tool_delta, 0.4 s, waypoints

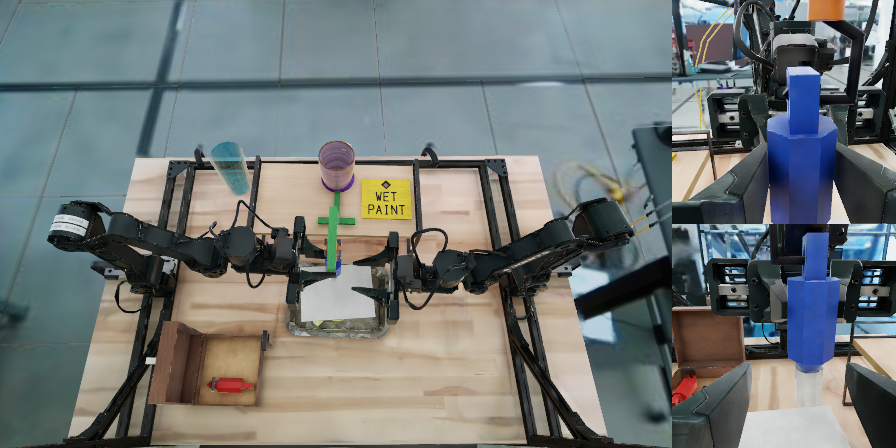R 37 814 258, -100 0 6, 6 0 100, 50. L -18 789 273, 100 1 -5, -5 -1 -100, 32. Camera 1038, -1 91 42, 100 1 0

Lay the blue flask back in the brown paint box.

R506501497500499500501 L502494500500500500468
